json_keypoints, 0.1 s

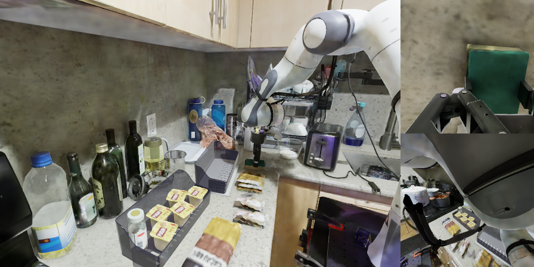R 491 -384 22, 1 0 -100, -35 94 0, 56. Camera 200 578 487, 52 -80 -31, -84 -55 1
{"arm": {"points": [490.4, -384.1, 142.0, 504.4, -419.4, 22.0, 477.9, -348.1, 22.0]}}

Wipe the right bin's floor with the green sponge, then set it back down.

{"arm": {"points": [491.6, -386.0, 139.0, 498.1, -402.6, 19.0, 485.7, -368.9, 19.0]}}
